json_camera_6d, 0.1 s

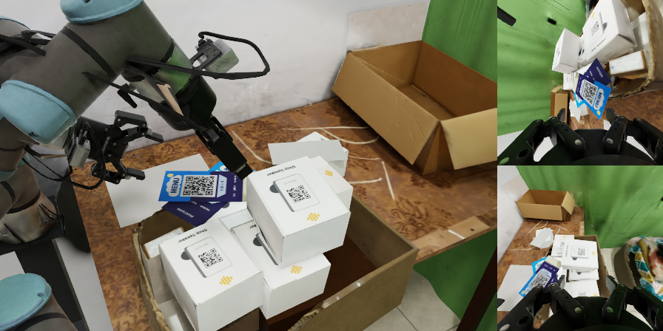R -23 -10 697, 45 56 70, 44 54 -72, 87. L -195 -16 936, 82 27 50, -47 81 34, 87. Camera 854, 0 -79 -61
{"right": {"position": [-0.023, -0.010, 0.697], "rotation": [0.776, -0.631, 0.002, 0.443, 0.541, -0.715], "gripper": 0.087}, "left": {"position": [-0.195, -0.016, 0.936], "rotation": [0.314, 0.519, -0.795, -0.472, 0.812, 0.344], "gripper": 0.087}}

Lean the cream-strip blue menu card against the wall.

{"right": {"position": [-0.023, -0.010, 0.697], "rotation": [0.775, -0.631, 0.002, 0.443, 0.541, -0.715], "gripper": 0.087}, "left": {"position": [-0.211, -0.001, 0.929], "rotation": [0.243, 0.594, -0.767, -0.464, 0.766, 0.446], "gripper": 0.087}}
